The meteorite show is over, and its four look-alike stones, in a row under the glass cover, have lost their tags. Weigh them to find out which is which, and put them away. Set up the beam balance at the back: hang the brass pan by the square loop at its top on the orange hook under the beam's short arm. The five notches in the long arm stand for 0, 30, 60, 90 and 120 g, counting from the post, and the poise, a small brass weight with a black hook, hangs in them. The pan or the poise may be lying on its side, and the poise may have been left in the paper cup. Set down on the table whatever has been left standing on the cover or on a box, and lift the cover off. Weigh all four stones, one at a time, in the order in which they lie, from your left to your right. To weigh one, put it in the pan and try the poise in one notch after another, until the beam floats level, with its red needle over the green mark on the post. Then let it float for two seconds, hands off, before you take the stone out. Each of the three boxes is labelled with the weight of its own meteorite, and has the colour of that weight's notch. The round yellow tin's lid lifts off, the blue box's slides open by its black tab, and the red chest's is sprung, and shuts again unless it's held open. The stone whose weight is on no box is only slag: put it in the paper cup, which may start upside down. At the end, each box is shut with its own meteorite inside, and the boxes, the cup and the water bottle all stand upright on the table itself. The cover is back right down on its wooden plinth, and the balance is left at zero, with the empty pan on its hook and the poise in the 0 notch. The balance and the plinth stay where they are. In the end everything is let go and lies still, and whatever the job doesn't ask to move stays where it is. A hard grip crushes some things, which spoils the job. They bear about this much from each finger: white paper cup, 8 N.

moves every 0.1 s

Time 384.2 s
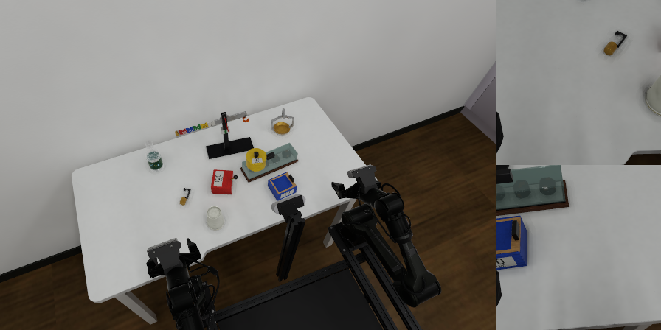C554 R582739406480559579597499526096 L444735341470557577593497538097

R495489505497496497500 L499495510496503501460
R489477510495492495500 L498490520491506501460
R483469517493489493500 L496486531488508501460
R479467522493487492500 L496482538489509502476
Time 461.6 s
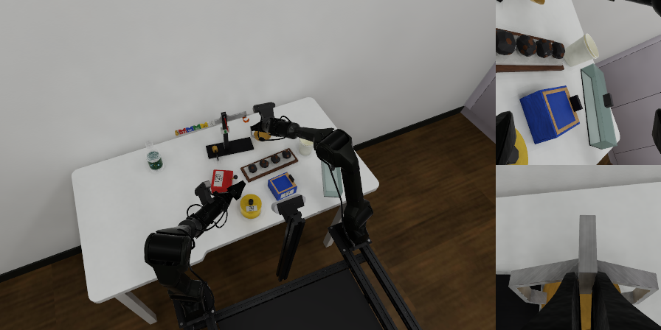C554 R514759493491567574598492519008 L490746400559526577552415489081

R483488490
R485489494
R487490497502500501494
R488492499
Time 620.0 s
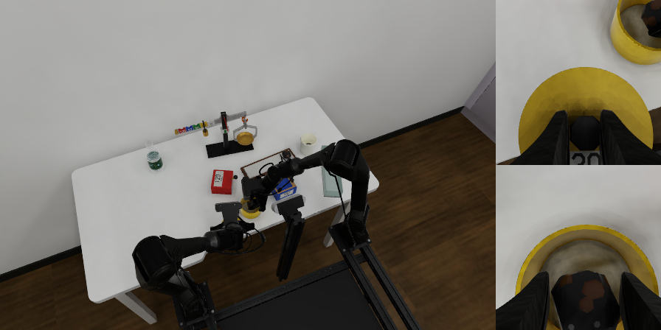C554 R497783405454589502492494599039 L486765373495583556600500509017

R495519501
R497512501
R499507501500501500514
R500505501500500500509
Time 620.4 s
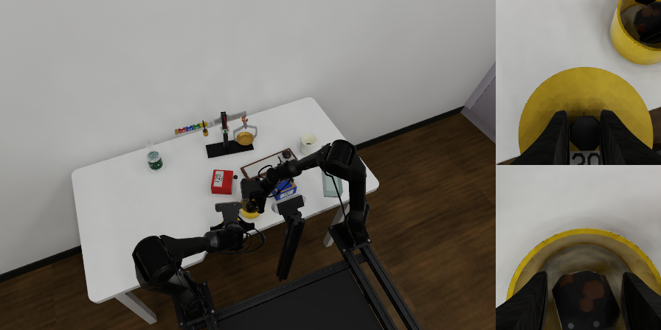C554 R496785405453588502492493599044 L486765373495583556600500509017

R500505501500500500506
R500505501
R501505501
R501504501
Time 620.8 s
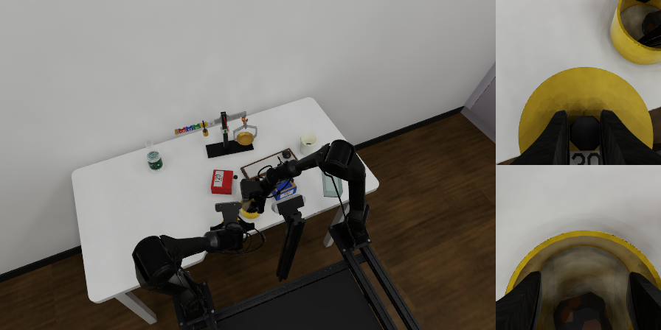C554 R496786405453588503492493599048 L486765373495583556600500509017

R501503500
R501502500
R502502500
R502502500
R504492500
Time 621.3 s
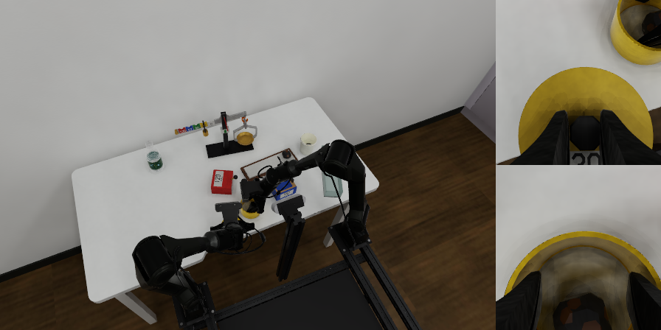C554 R496786405453588503492493599048 L486765373495583556600500509017

R506482500
R509468500
R510455501
R507457502
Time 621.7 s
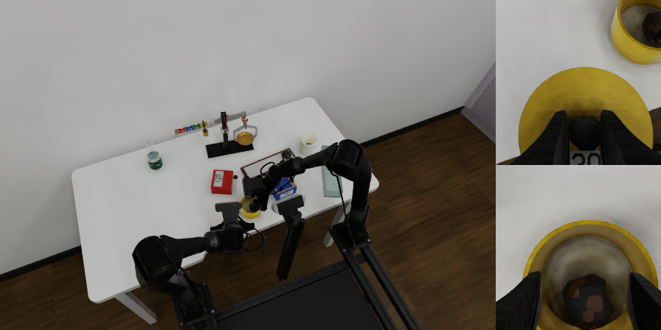C554 R499779404455589501491494599048 L486765373495583556600500509017

R503460515503506505500
R500462527505512508500
R498467529505512509500
R502473535507515510500
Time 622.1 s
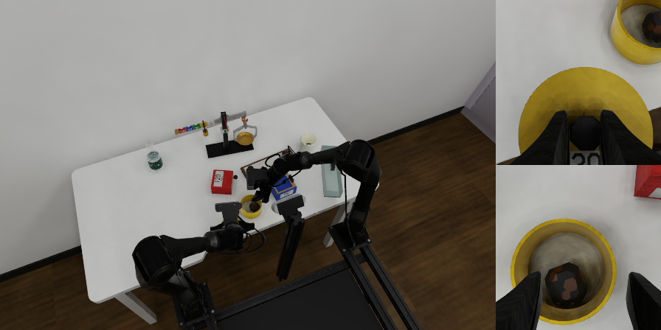C554 R501771411452587508502492600048 L486765373495583556600500509017

R506479540508518510500
R505483531507514508500
R508487532507516508500
R512489536507518509500
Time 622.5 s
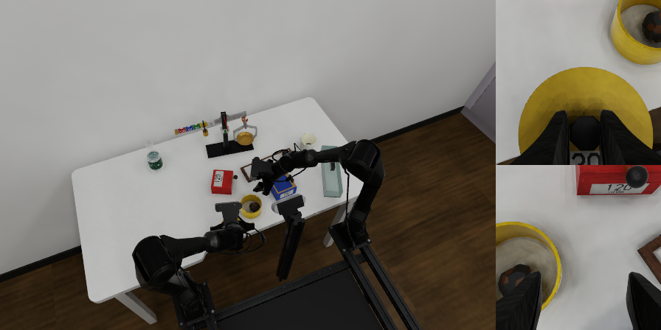C554 R504769421450584522519486597048 L486765373495583556600500509017

R509489528506514508500
R512490531506516509500 L508498511
R516491534507518510500 L517496522501499499490
R512490527506514509500 L516496521
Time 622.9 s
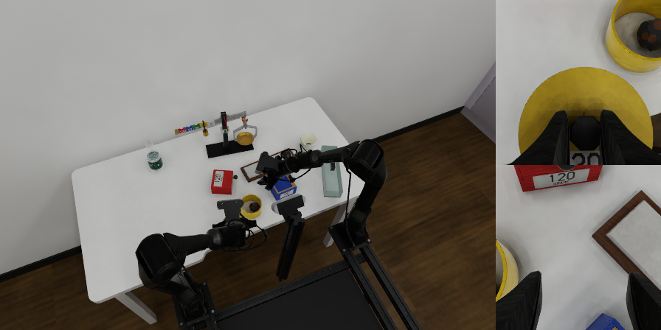C554 R510770430450579535536483592048 L489764376495583556599499511017

R513490527506514509500 L519498526501500499490
R513490526506514509500 L521499531502501499490
R515492527507514509500 L524498536
R519492528507515509500 L525501539502502499490
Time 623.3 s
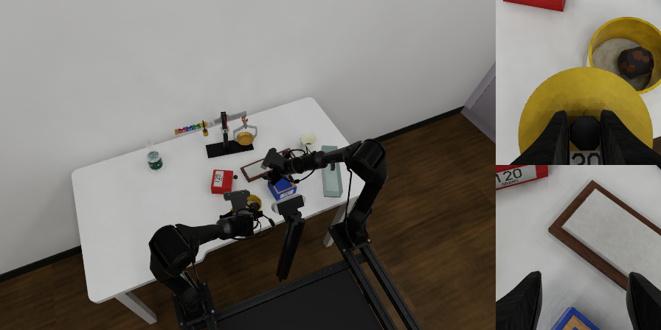C554 R516771437452575546551482584048 L494764385495582557599498512018

R521493528507516510500 L524504541502502499490
R520493527507515509500 L522506540
R522493527508516510500 L519514538501502501490
R526494528508517511500 L517521537499503502490
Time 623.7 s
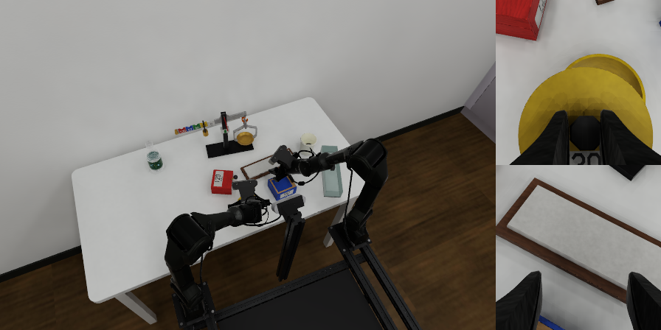C554 R524772445456568558566481573048 L501767396495582557599498513018

R522495523507514510500 L513520529499503502490
R524498523506515511500 L508518519499503501490
R526500524507516511500 L505516511499502501490
R520499519506513510500 L504512508
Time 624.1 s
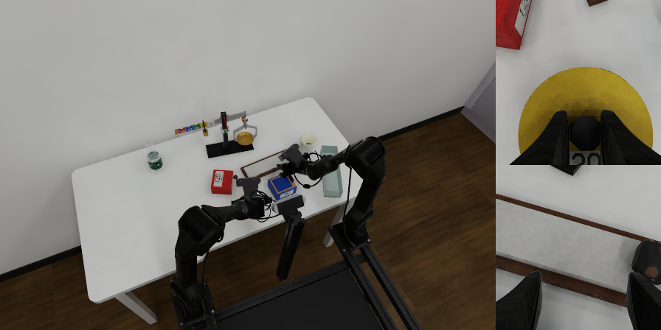C554 R534774452462561569579484559048 L502773401494583555599500511018

R518499519506512510500 L503510506
R516500518505510510500 L503508505
R516501518505510510500 L503507505
R512500515504508509500 L502507504
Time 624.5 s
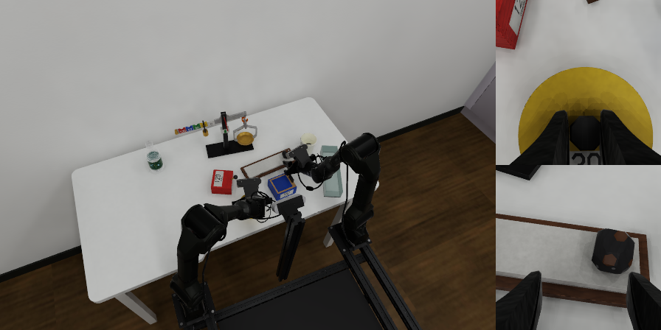C554 R541776457466556576587489547048 L503775402494583556599500511018

R506500513504506507500 L502506503
R503500512503504506500 L501505502
R501500511503503504500 L500504502
R500499510503502504500 L500504502
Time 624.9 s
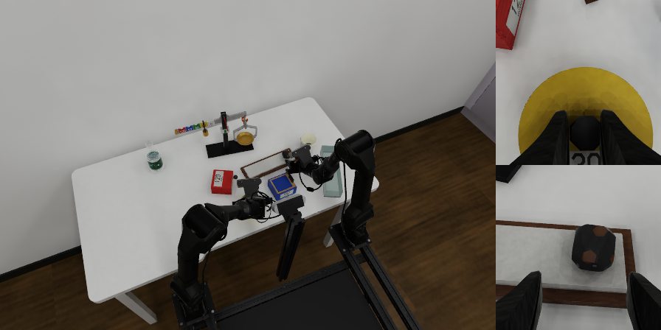C554 R544779460468554578590491543048 L503776402495583556599499511018

R499498510503502504500 L500504502
R499497511503502504500 L501504502
R498497512503502505500 L501503501
R497495511503501504500
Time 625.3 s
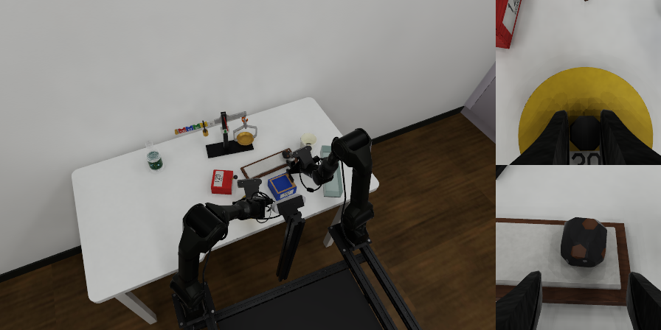C554 R545781461470554579591493540048 L503777402495583556600500510018

R496493509503500504500
R495491507503500503500
R495491507503500503500
R494491506503500503500
